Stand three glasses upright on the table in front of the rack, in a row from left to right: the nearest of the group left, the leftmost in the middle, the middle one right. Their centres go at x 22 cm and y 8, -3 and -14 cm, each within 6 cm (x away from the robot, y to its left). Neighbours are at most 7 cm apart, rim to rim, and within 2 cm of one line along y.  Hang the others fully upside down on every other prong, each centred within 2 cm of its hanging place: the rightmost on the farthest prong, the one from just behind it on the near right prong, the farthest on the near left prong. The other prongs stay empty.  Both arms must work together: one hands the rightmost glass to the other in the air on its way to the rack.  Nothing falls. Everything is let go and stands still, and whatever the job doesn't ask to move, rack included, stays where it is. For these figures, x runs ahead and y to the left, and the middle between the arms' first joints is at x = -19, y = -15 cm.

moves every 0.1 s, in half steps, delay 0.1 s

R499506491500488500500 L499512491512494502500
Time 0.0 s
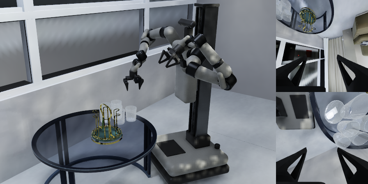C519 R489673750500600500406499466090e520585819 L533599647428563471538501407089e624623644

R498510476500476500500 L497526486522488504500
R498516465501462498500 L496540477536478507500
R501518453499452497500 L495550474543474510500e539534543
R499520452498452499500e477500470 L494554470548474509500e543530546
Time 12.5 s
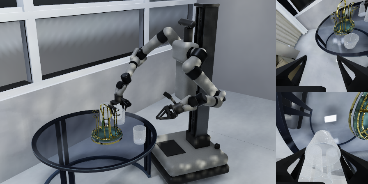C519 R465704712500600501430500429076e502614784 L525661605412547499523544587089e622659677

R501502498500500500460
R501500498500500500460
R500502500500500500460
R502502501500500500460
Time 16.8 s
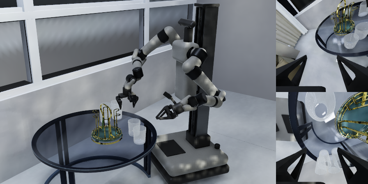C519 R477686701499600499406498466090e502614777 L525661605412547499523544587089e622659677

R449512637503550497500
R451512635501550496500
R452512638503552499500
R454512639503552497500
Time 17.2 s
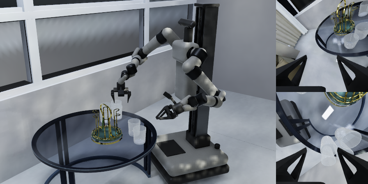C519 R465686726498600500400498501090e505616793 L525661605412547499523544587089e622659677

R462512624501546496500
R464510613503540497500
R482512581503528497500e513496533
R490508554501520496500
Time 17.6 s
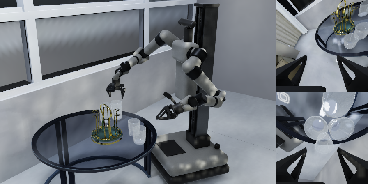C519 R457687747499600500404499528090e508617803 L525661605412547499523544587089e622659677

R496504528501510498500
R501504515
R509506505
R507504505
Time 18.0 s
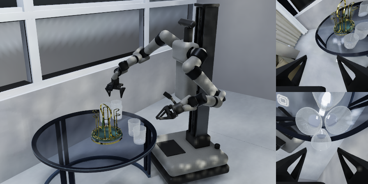C519 R456687750499600500405499532090e509617805 L525661605412547499523544587089e622659677

R504502506
R504500506
R503500503
hold
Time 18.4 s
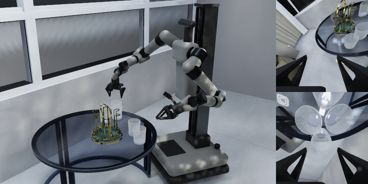C519 R456688751499600501406499533090e509617805 L525661605412547499523544587089e622659677

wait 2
R502518501
R504536501
R504556501
R501562498
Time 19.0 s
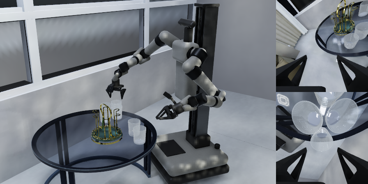C519 R457695752500600501406500534090e510621804 L525661605412547499523544587089e622659677

R500554494
R498546495
R496530494
R495518496
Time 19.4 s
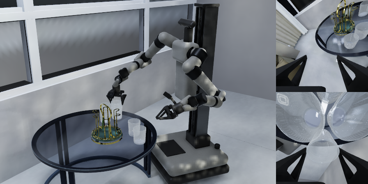C519 R458703752501600501406501534090e512626803 L525661605412547499523544587089e622659677

R493506495499500502460
R493502497499500502460
R495500496499500502460
R497500497499500502460
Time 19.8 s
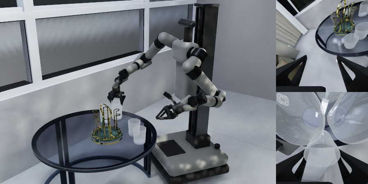C519 R457704752501600501406500534077e512627803 L525661605412547499523544587089e622659677

R497500497499498502460
R499468504 L492496516510504502500
R504436512 L485494533518508503500
R506394524 L473492554530514505500
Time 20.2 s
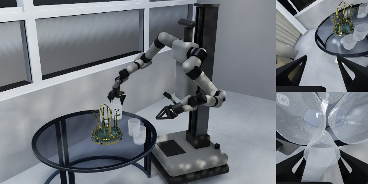C519 R459700751501600500405501532077e512623805 L524661607412547504524539589089e621659677

R501368537 L466488566538516508500
R505372527496500500490 L465488570540518508500
R509386516490500498490e504416540 L468486569538518508500
R516422487477500493490e513460535 L468486569538518506500
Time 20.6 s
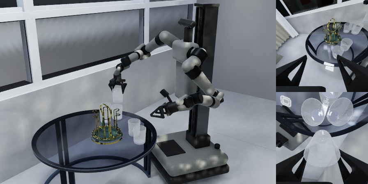C519 R462676755504600495406505532077e512612813 L517660621411538526533515593089e618661676

R513444464464498493490 L468484569540518507500
R522468446455496489490 L468484569540518507500
R544490440451494482490 L468486569540518508500
R543494437450492479490 L468484569540518508500
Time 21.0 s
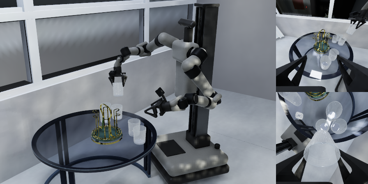C519 R464666744510592462406521527077e517615818 L510657636415522548546487588089e614662676

R537488435449492481490e527552508 L468484567540518507500e487502495
R538480429449492483490e525552501 L469484565538518506500e488502493
R528476431449496487490 L469490561538516506500
R530476432448496485490 L469490561538514506500
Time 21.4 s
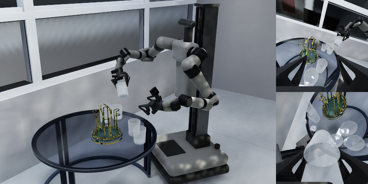C519 R470662731520572433408537513077e523628818 L503655651422502563558466574089e610664677

R534476427446494484490 L467486560540514507500
R535476430447492482490 L467486560540516507500
R530474432446494484490e528558472 L467486558540516507500
R530470432446494484490 L469486561540514507500e475508514
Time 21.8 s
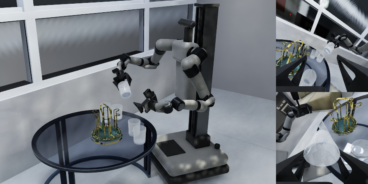C519 R476659718529544415413548495077e528640813 L498653663430483569567452556089e605666679

R530468432447494487490 L467486560540514507500e475508516
R528470436450494485490 L471490555535514505500
R531470441454494487490 L473488548532512506500
R523476457466494489490 L479490533524508505500
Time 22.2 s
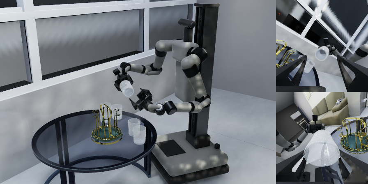C519 R480655706533512406417551478077e533649806 L492650675438462569574443535089e600667683

R517480472475496493490 L486494520516506502500
R509482486486496497490 L493496506508502501500
R507488492494496500490 L497496501
R506490496
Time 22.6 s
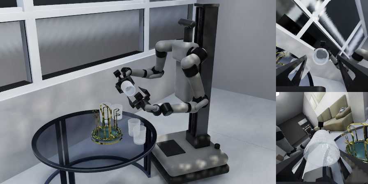C519 R482653703534503406419551472077e535653803 L490650677440457567576441529089e598668685

R506488496
R503488497
R503488497
R503490497
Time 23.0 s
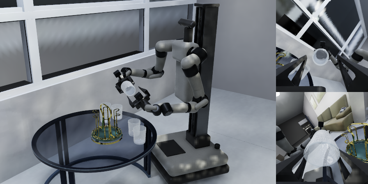C519 R482653703534502406419551471077e535653802 L490650677440456567576441529089e597668685

R503494497
R503496499
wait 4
L491500518
L480500535
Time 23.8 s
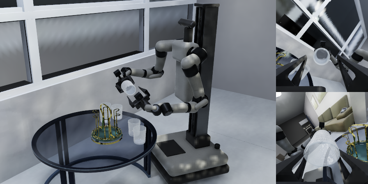C519 R482652703535501406419551471077e535653802 L489650680440456567575441528089e597668686

L480498542
L485498533
L488500525
L492504514
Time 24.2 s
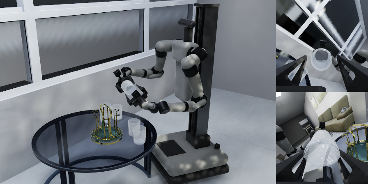C519 R482652703535501406419551470077e535653802 L486649687441456567576440527089e596668688

L494502511
L493502512
L494500515
L496500509
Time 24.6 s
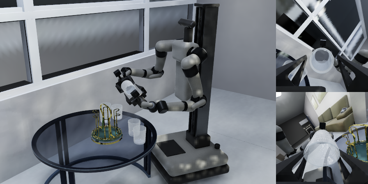C519 R482652703535501406419551470077e535653802 L485649689441456567576440527089e595669689

L496502509
L495502507
L495502507
L495502509
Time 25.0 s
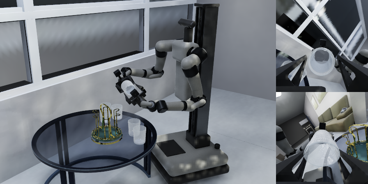C519 R482652703535501406419551470077e535653802 L484649692441456567576441527089e595669690

L497502507
L500502500497498501460
L499502497497498501460
L499502497497498501460
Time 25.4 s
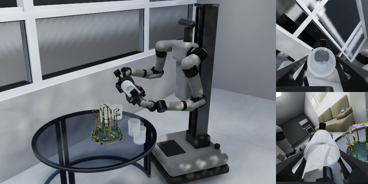C519 R482652703535501406419551470077e535653802 L484649692441456567576441528071e595669691

L501502498497498501460
L501500498497498501460
L499500497497498501460
hold
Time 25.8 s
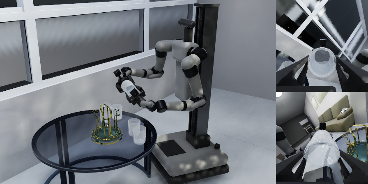C519 R482652703535501406419550470077e534653802 L484649692441455567576441528071e595669691

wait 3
R500502500500500500515
R500502500500500500515
R500502500500500500513
L504494501
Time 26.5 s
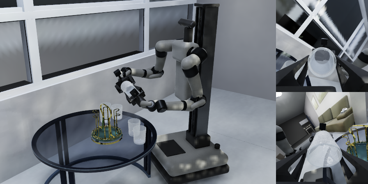C519 R482652703535501406419550470090e534653802 L483650692439458567575441530071e595669691

L504494501
L502496501
hold
R489502530
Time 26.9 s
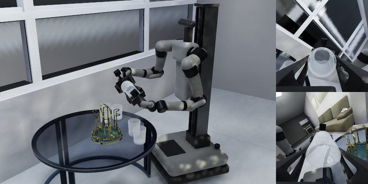C519 R482652703535501406419550470090e534652803 L484650692440456567575441529071e596669691

R477502560
R469510572505496508500 L488488487491498495490
R473522567511488517500 L476478472482496491490
R478528547514478526500 L462458454470492489490
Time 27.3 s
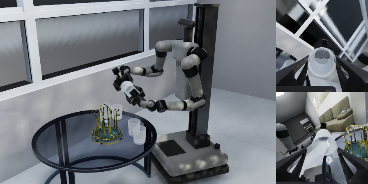C519 R478653714539504408418546467090e532649806 L482649689437462568572440533071e593668688

R480526531515474533500 L455450449465490485490
R485526518516470536500 L450452445464486482490
R485528516517470539500e446438512 L450458447467486481490
R483530517517470541500e447434510 L448470446470486478490
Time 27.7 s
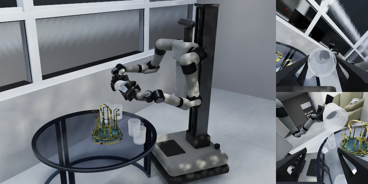C519 R475660718555527421417527451090e523640808 L471640677427489568559440554071e582664677

R479528522519470541500 L446474445472484477490e439464445
R478528519517472539500 L445482447476480474490
R484528513516470538500 L447488448478480473490
R485528511516470538500e465450491 L444492449481478471490
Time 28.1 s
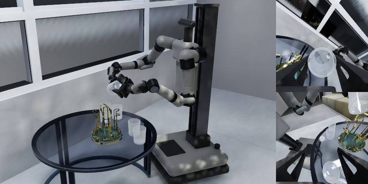C519 R471665722558549435422513439090e516631808 L462638668420513559541441569071e571658670

R486526510516470538500e464442493 L442490450483476472490
R474524518516472542500 L441492452485476473490
R468524522516472542500 L442494455485476473490
R479528516516470538500e477462487 L442494455485476471490
